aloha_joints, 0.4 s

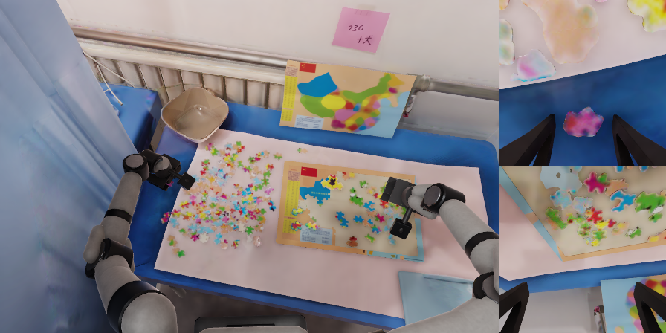R joints -89 69 -104 -82 -53 -26 -21, 402 -449 157, 39 -20 -90, 45 89 0, 89. L joints -37 29 -27 -62 -48 -24 -78, 551 255 12, 0 0 -100, -86 51 0, 48. Camera -3 6 1101, 49 -2 -87, -4 -100 0
[-0.653, 0.509, -0.471, -1.082, -0.839, -0.411, -1.361, 0.53, -1.551, 1.212, -1.822, -1.430, -0.920, -0.452, -0.375, 0.99]

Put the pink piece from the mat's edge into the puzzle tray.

[-0.645, 0.512, -0.472, -1.083, -0.839, -0.406, -1.349, 0.40, -1.551, 1.212, -1.822, -1.430, -0.920, -0.452, -0.375, 1.00]
